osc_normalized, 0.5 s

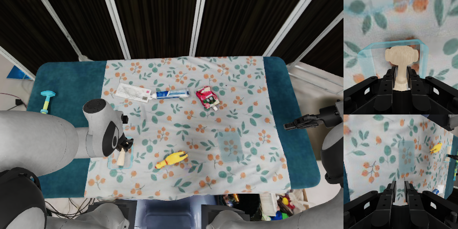R 400 -474 161, -9 70 -70, -7 70 71, 16. L 298 222 33, -20 -6 -98, 2 -100 5, 20. Camera 141 -4 869, 37 1 -93, 5 -100 1

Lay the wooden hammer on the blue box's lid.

[0.000, 0.000, 0.000, 0.000, 0.000, 0.000, 0.63, 0.024, -0.201, 0.369, -0.003, 0.001, 0.003, 1.00]
